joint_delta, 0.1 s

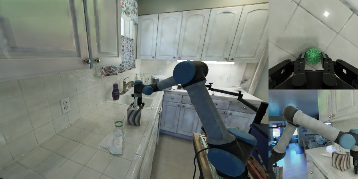R joints -219 -54 84 -119 -90 21, 617 -332 32, 0 1 -100, -86 -50 0, 32. Camera 397 584 551, 26 -92 -30, -96 -28 2

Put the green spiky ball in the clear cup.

R501482483529499497468
